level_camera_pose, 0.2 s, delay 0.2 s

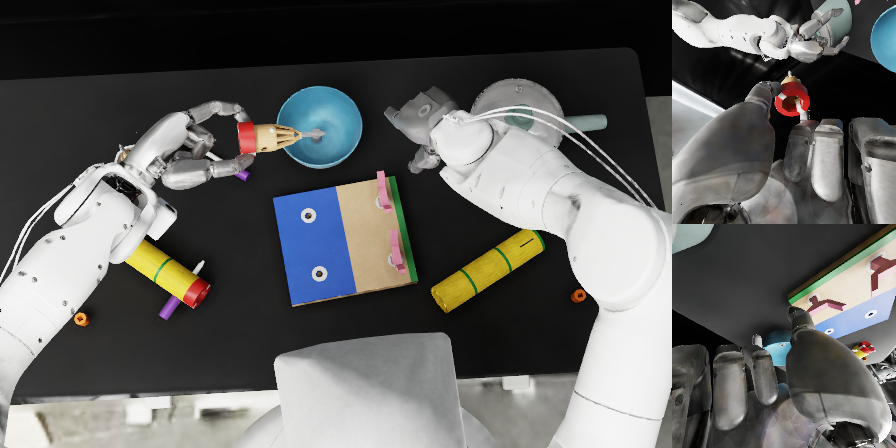R 122 1184 464, 3 99 10, 28 9 -96, 60, tips -63 -56 201, -59 -127 200, -30 -76 98, -10 -80 92, 9 -86 81. L -130 985 386, 95 31 7, -13 17 98, 45, tips -49 70 195, -50 126 196, -25 80 96, -5 82 91, 13 87 82. Camera 1283, 0 96 26, 100 0 0
R531796366503599510528509404060t500500500i500500500m500500500r500500500l500500500 L467746346595531507487517598045t500500500i500500500m500500500r500500500l500500500

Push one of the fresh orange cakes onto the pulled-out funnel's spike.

R565800346514599499526495404062t500499500i500501500 L467746346595531507487517598037
